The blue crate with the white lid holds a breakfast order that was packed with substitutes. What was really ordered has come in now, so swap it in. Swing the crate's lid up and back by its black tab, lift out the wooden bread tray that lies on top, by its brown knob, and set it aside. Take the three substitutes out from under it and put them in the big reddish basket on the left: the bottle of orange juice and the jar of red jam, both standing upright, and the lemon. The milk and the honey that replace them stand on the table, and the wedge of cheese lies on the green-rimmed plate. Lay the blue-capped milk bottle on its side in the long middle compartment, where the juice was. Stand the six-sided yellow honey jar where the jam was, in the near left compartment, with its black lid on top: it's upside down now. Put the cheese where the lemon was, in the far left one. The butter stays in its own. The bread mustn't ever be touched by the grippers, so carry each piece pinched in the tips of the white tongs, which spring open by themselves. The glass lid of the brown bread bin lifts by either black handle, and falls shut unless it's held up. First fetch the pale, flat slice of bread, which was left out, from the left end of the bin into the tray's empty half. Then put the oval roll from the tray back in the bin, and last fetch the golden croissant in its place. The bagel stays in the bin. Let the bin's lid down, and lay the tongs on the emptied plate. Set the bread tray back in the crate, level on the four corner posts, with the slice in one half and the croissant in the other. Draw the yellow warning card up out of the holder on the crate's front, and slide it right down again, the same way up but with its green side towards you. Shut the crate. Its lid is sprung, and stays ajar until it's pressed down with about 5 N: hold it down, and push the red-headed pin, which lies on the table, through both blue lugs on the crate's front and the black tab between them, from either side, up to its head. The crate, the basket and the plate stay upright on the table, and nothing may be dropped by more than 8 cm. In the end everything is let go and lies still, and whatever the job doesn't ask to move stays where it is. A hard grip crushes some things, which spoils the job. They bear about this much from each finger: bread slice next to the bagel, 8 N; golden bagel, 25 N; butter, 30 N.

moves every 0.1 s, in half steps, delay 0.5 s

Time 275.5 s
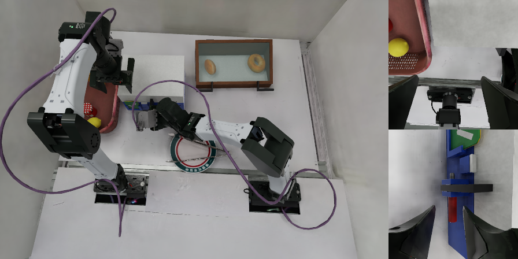C572 R462686330428555542503443582045 L429660343499599515600501500086

R561504483497506488506 L504460502512500499500
R549522488495506486500 L502472502510500497500
R544532493495506484500 L502490500
R542532495495506486500 L502504498
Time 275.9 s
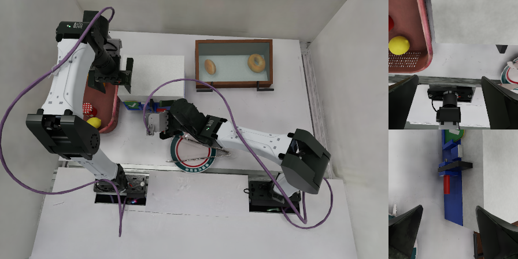C572 R474673323427553542504442581080 L429659343499599515600501500086

R540530495495506486500 L500508500
R540530495495506486500 L498508500
R534522497497506488500 L498508500
R524510502500504494500 L498508502
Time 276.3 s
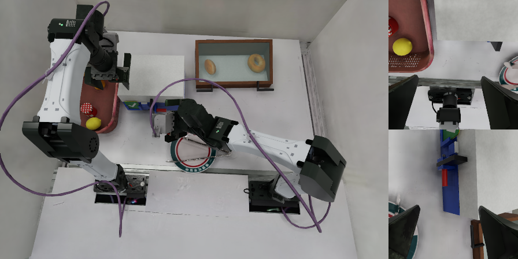C572 R477670321426552543505441581085 L429653343500598522600500500086

R512500503 L498508502
R504498504 L500508500
R500498504 L500508500
L500508500
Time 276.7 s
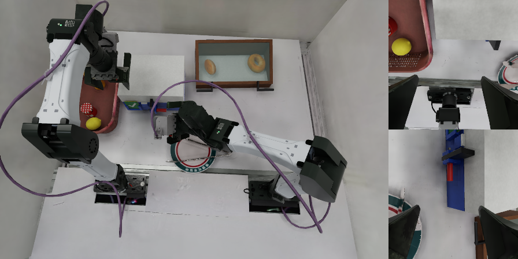C572 R480674320429557542503443582085 L429653343500598522600500500086

L500508500
L500508500
L500508502
L500506502
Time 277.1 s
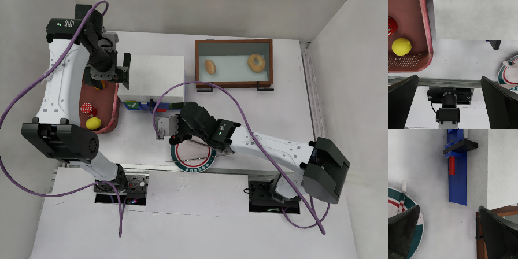C572 R482673320430557543503443582085 L429653343500598521600500500086

L500504502
hold
hold
hold
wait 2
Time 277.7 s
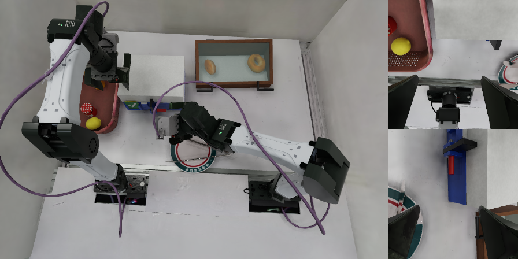C572 R482673320430557543503443582085 L429654343500598520600500500086

hold
hold
hold
hold
